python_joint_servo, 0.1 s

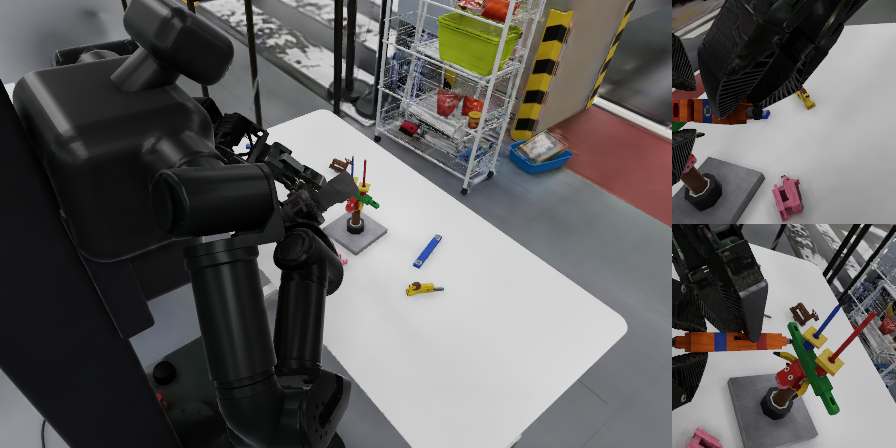R joints 15 -42 23 -149 -92 25 -50, 304 -8 195, 58 57 -58, 10 -76 -64, 16. L joints 0 50 -38 -144 -72 1 -50, 348 10 196, 58 -57 -58, -16 62 -77, 32. Camera -163 -689 924, 45 57 -69, 79 -61 1
right.servo_j([0.254, -0.729, 0.410, -2.609, -1.611, 0.444, -0.867])
right.gripper.move(0.016)
left.servo_j([-0.005, 0.868, -0.660, -2.522, -1.257, 0.014, -0.879])
left.gripper.move(0.032)

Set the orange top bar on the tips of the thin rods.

right.gripper.move(0.000)
left.servo_j([-0.017, 0.850, -0.671, -2.504, -1.265, 0.009, -0.882])
